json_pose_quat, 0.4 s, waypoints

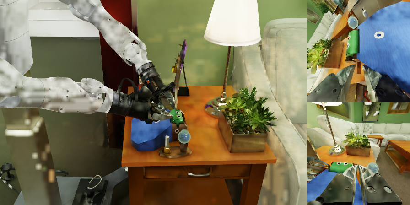R 552 -76 121, 90 21 -37, 22 -98 -2, 7. L 570 71 61, 53 -55 -64, -79 -6 -61, 20. Camera 527 -976 681, -2 87 -49, 100 3 0
{"right": {"position": [0.552, -0.076, 0.121], "rotation": [0.069, -0.824, -0.084, -0.556], "gripper": 0.007}, "left": {"position": [0.570, 0.071, 0.061], "rotation": [0.022, -0.592, 0.686, -0.423], "gripper": 0.020}}

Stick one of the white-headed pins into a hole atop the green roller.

{"right": {"position": [0.487, -0.204, 0.140], "rotation": [0.095, -0.852, -0.156, -0.490]}, "left": {"position": [0.547, 0.116, 0.101], "rotation": [0.027, -0.597, 0.684, -0.418], "gripper": 0.019}}
